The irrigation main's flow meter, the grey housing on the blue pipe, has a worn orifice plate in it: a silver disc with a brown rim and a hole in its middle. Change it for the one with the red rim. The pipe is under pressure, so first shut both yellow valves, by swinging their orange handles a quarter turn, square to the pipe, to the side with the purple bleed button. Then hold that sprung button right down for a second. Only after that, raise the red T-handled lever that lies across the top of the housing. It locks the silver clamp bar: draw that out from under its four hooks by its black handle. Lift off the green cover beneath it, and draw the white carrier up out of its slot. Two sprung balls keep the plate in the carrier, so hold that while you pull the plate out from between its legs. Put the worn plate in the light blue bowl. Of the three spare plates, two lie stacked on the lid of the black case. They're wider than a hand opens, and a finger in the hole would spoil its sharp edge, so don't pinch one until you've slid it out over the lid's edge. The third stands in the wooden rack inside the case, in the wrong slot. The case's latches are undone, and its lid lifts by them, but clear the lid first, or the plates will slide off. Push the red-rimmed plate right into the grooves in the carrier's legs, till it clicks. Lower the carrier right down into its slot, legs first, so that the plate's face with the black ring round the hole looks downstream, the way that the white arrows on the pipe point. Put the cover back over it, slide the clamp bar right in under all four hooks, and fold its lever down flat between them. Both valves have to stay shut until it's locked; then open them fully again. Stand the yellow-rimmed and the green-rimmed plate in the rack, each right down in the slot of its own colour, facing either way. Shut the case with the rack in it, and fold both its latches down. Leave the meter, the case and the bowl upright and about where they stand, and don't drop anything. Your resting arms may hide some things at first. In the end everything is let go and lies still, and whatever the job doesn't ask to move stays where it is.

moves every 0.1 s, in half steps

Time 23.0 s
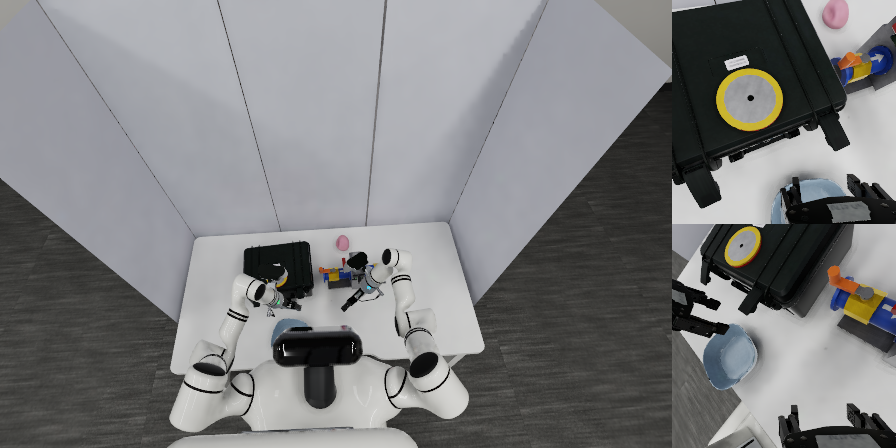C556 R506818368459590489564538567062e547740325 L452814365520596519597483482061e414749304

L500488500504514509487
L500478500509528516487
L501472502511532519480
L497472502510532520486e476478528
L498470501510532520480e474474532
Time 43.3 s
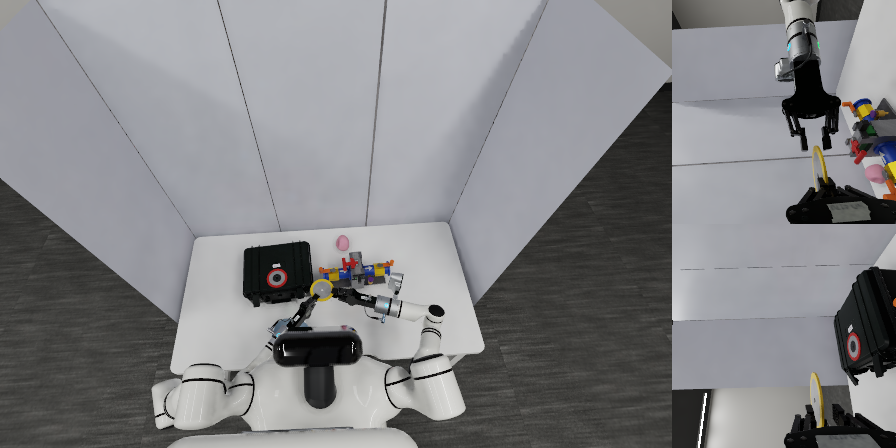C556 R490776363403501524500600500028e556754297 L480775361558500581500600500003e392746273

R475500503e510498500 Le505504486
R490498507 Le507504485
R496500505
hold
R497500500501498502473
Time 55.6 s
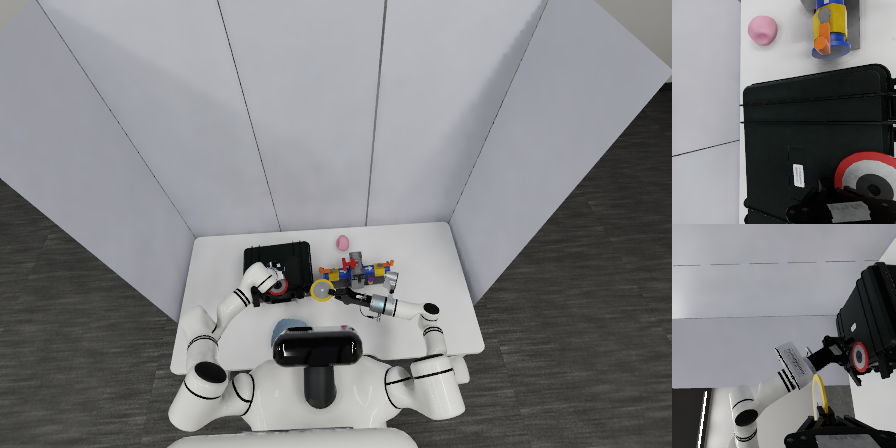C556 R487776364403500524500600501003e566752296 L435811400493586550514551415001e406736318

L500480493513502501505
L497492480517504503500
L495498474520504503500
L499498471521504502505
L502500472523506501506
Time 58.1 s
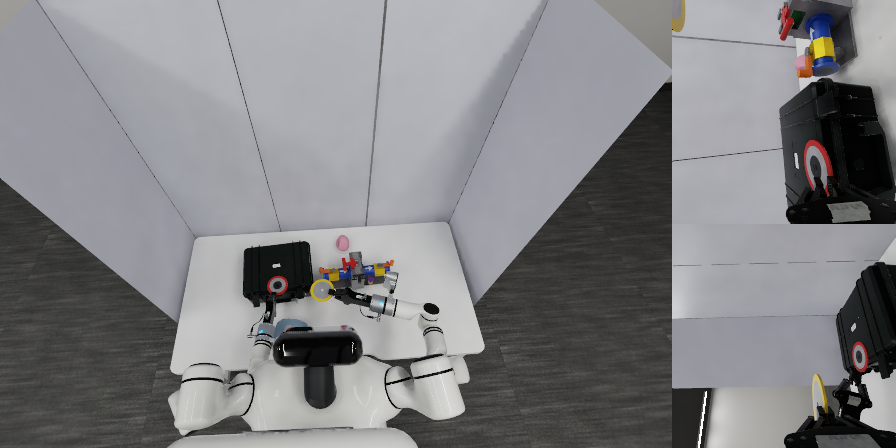C556 R487776364403500524500600501003e566752296 L436810376503529596501596471011e403752271

L501504494507502502500
L501504494505502504500
L504502495
L500502497504502499508
L500504497504502499508e502502513
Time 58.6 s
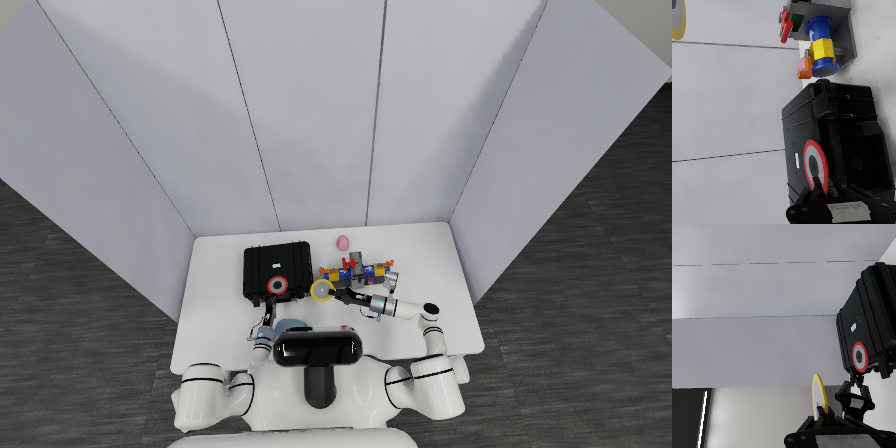C556 R487776364403500524500600501003e566752296 L436811375504524597500597475016e404752272

L502504496504502502505
L503502498
L502504496504500499500
L502502496504500499500
L502502496504502502500
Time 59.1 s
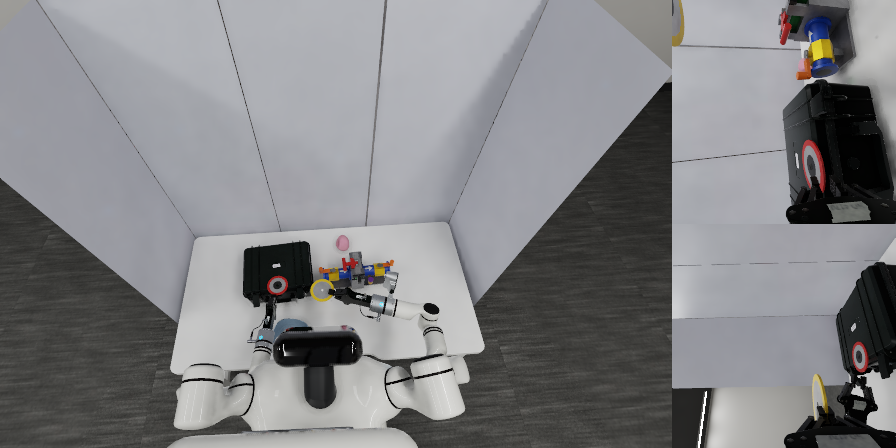C556 R487776364403500524500600501003e566752296 L436812374504521598500598479018e405753274

L503502498
L502504496506502501500
L502504496
L502504496
L503500500
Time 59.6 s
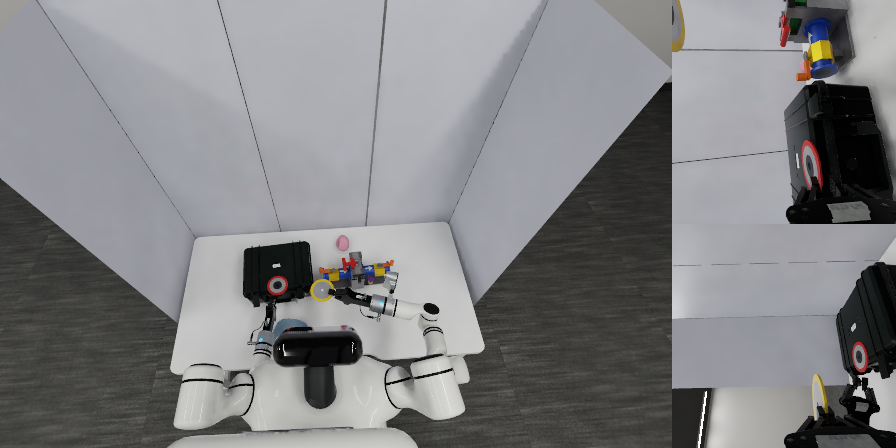C556 R487776364403500524500600501003e566752296 L436813374505518598499598482018e407754275

hold
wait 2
L500504507
L500506517502502499500
L499508523
L499504523
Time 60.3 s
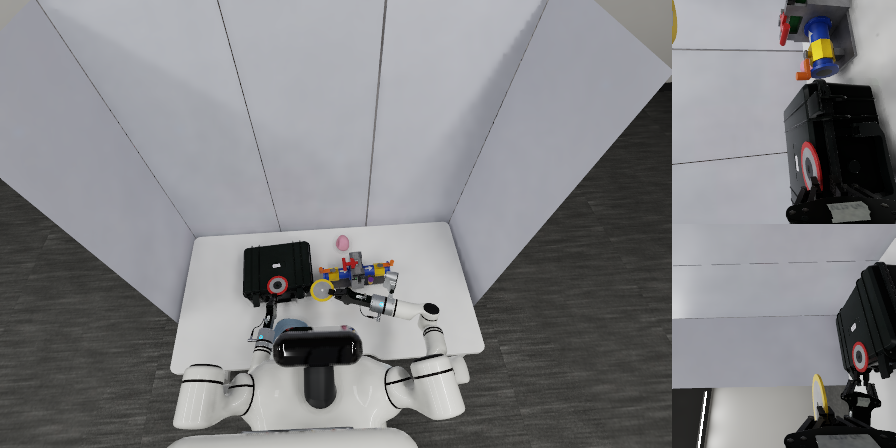C556 R487776364403500524500600501003e566752296 L436814377506518598499598482018e409754278

L501502522
L501502522
L501502519
L501500514
L500500507
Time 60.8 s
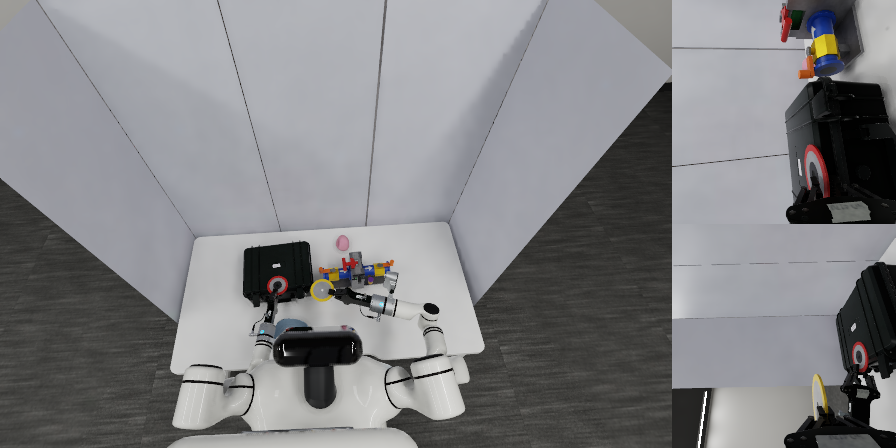C556 R487776364403500524500600500003e566752296 L437814381507517598499598483018e410754281

hold
L500496500500500500491
L500492500500500500491
L497488500500498500492
L494488499
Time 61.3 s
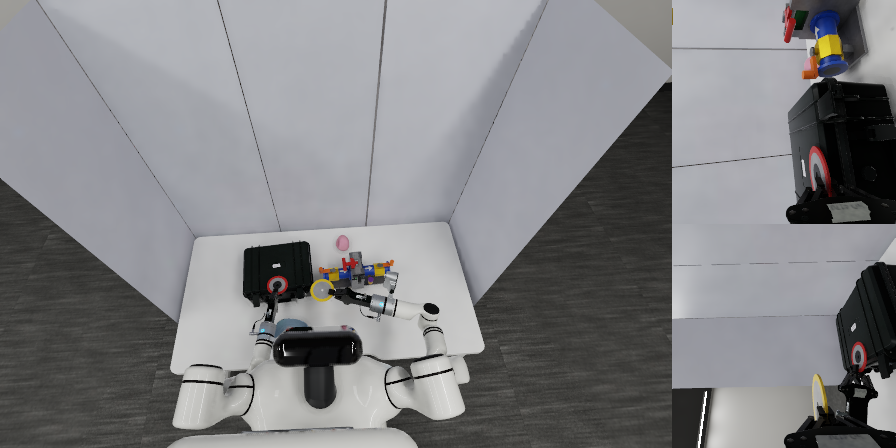C556 R487776364403500524500600500003e566752296 L437812382506517598499599483008e409754281

L496492498500500500491
L494498499498500501493
L497502500
L497502500
L496502498
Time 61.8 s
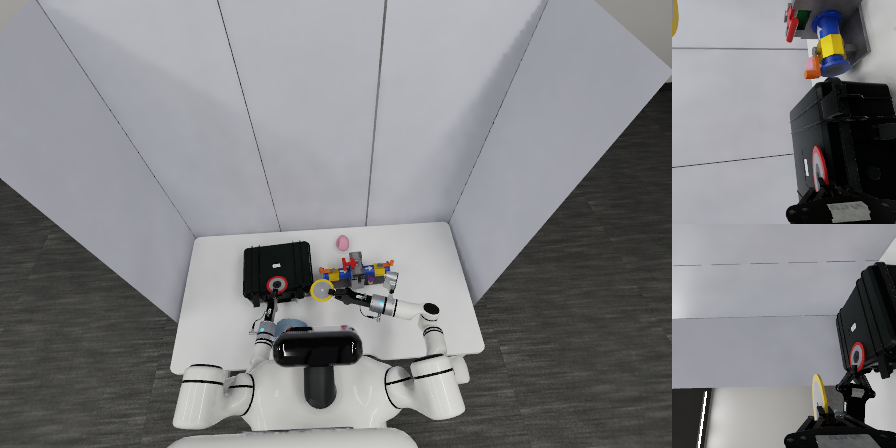C556 R487776364403500524500600500003e566752296 L437811382506517598499598483003e407754280

L496492495
L498482494
L498474497
L496474495
L496474495
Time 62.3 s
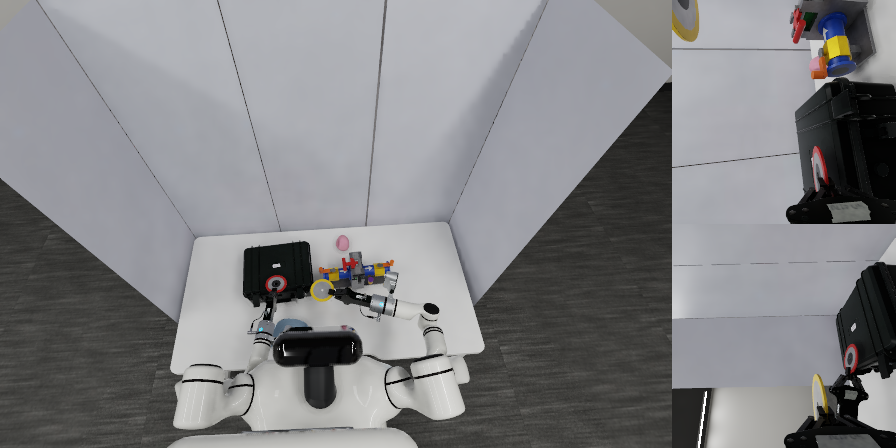C556 R487776364403500524500600500003e566752296 L437806380506518598499598482003e404752277

L496474495
L498484497
L497494500
hold
hold
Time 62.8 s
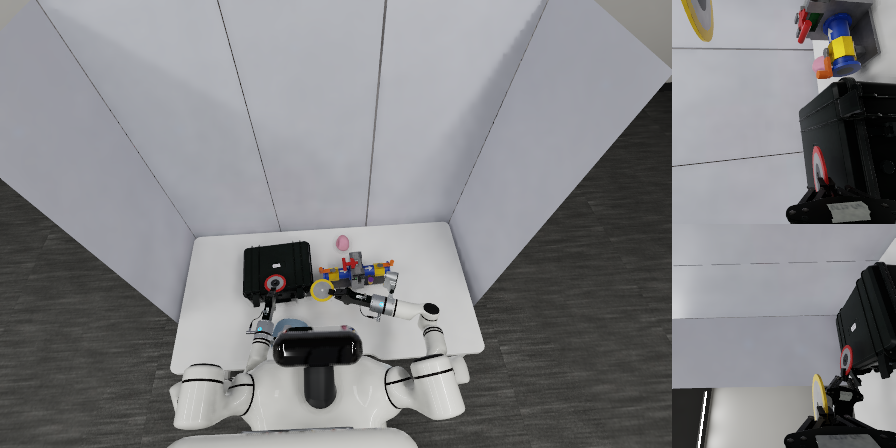C556 R487776364403500524500600500003e566752296 L437804380506518598499598482003e401751275

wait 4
L504494502503502500497e498500504
L513476508509508498497e490496510
L526452515515518497498e479490515
L540432518519528496497e468482524
L555420514521536495497e461476531
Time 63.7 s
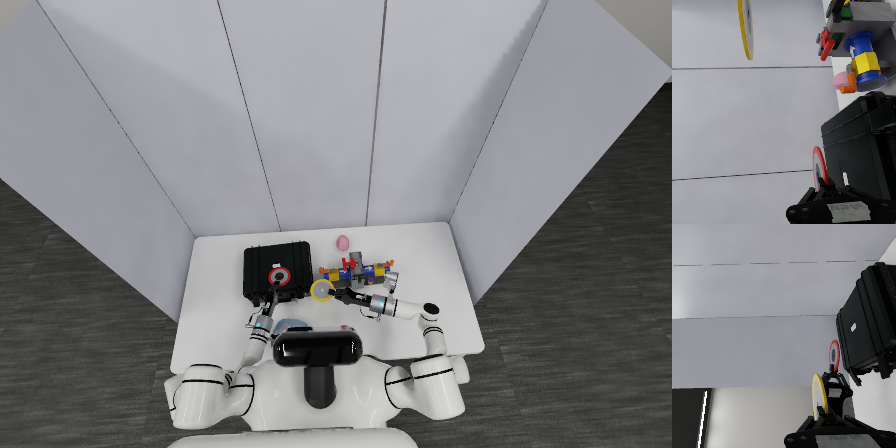C556 R487776364403500524500600500003e566752296 L443793383521507598501600493003e397748279

L568412505522544493497e458470538
L576412492521550495498e456466542
L578420475519554499497e456460545
L579430459514556499497e459456545
L574446448510556503498e460452544
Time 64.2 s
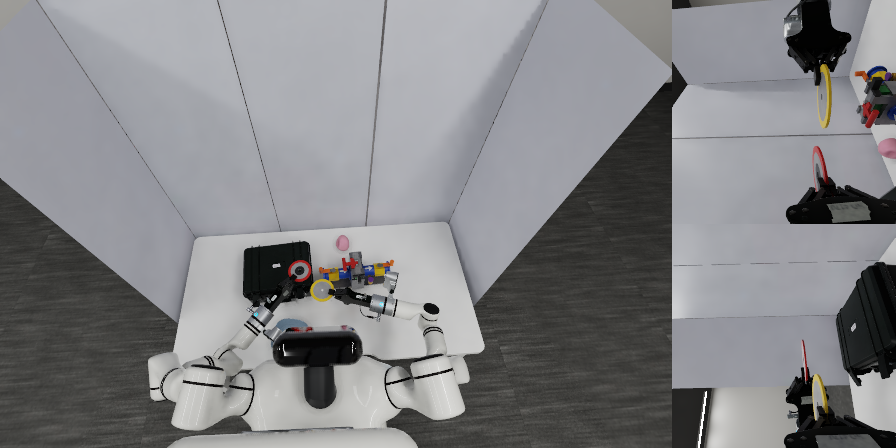C556 R487776364403500524500600500003e566752296 L462773377563492578507600505003e386739289

L565460440505554506498e464450542
L550476436499550508498e468450538
L537488438497544510498e474454532
L524496448497536512498e481462524
L515500459497526510498e486470518
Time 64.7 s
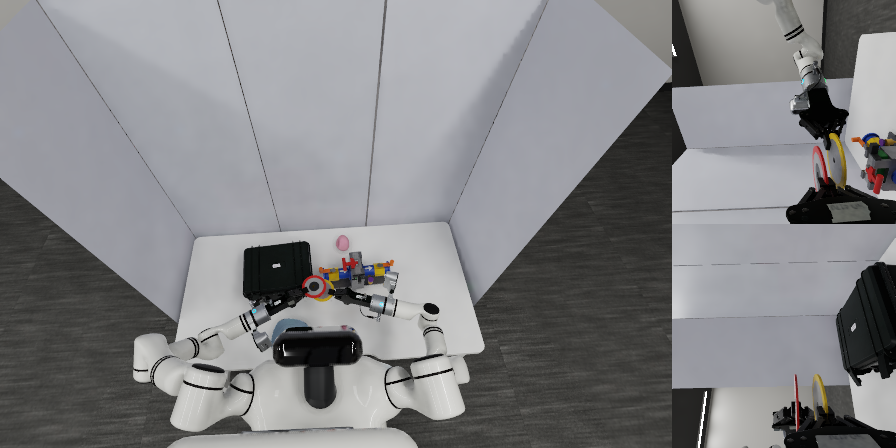C556 R487776364403500524500600500003e566752296 L472769362588498548502600500003e379728297

L506500478499514506498e494482512
L503500490500506503498e498492507
hold
hold
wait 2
L502510499
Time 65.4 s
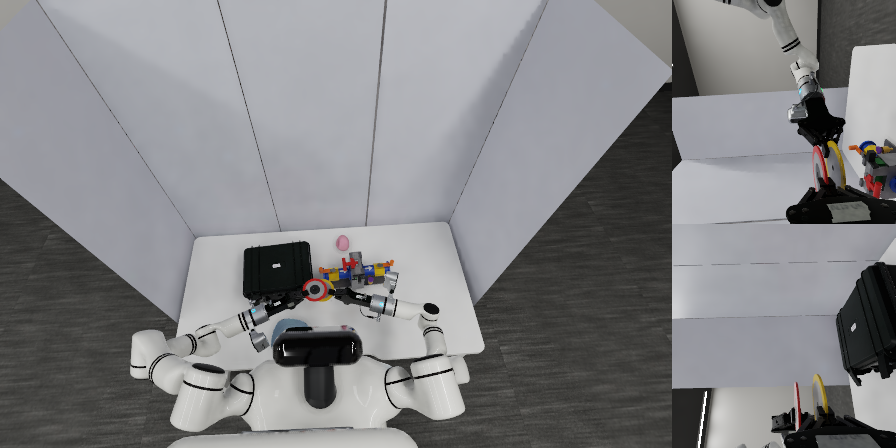C556 R487776364403500524500600500003e566752296 L473769360590500544500600500003e379726298

L502518499
L502520499
L502518499
L502516499e511522487
L502514499e509522486
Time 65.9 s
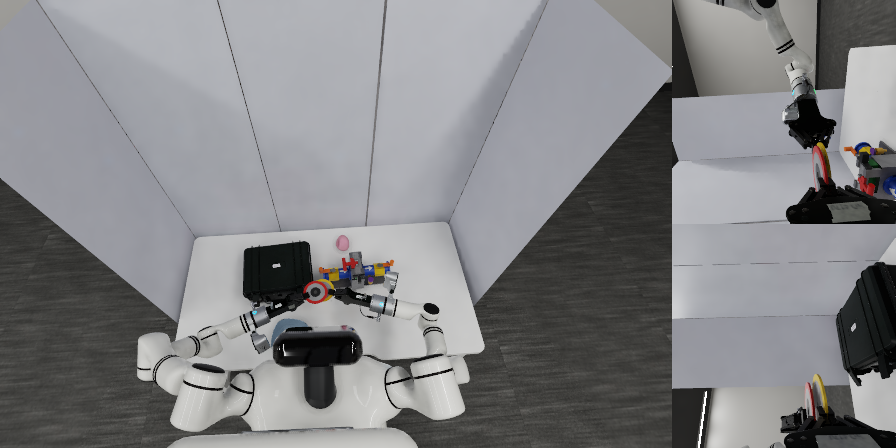C556 R487776364403500524500600500003e566752296 L473773360590500544500600500003e381730298

L500510500
hold
L500500500499500498515
L500500500499500498516
L500500500500500500512
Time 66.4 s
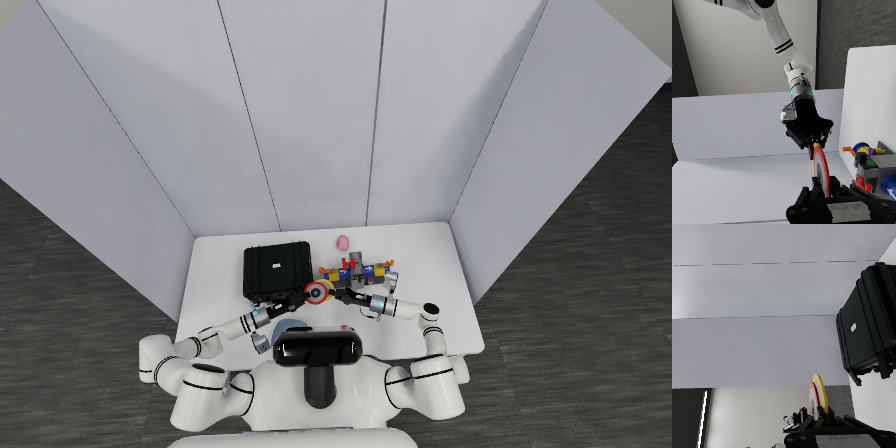C556 R487776364403500524500600500003e566752296 L473774360590500544500600500016e382731297

hold
hold
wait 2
L489500495
L481500491
L485500493
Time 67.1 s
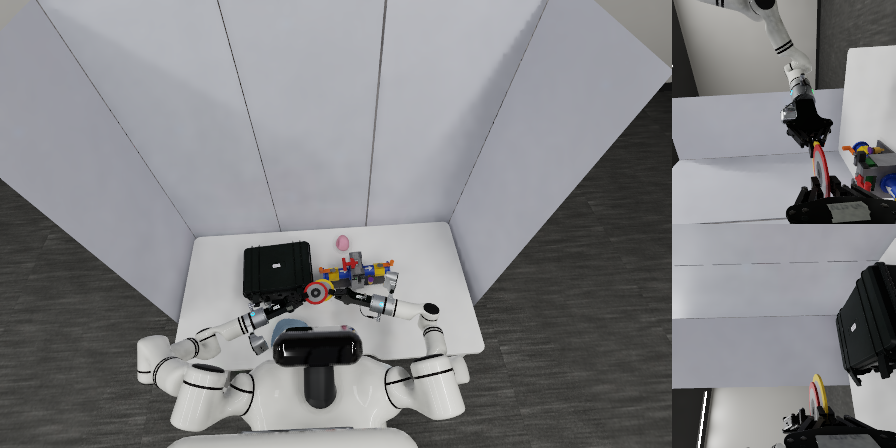C556 R487776364403500524500600500003e566752296 L471774359590500544500600500017e381731296

L487502492
L486500491
L484502492
L485498493500500500512
L487496492500500500512
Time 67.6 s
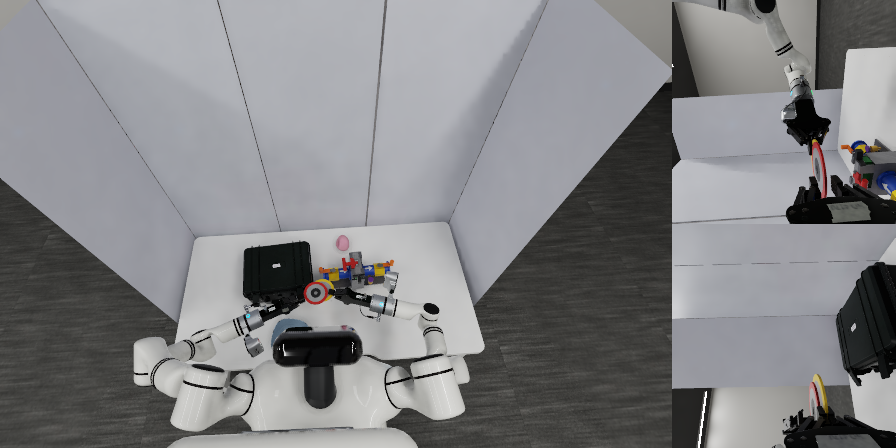C556 R487776364403500524500600500003e566752296 L468774358590500544500600500024e379730295

L490494493500500500508
L492494493
L487490492500500500516
L483484490500500500515
L481482491500500500524
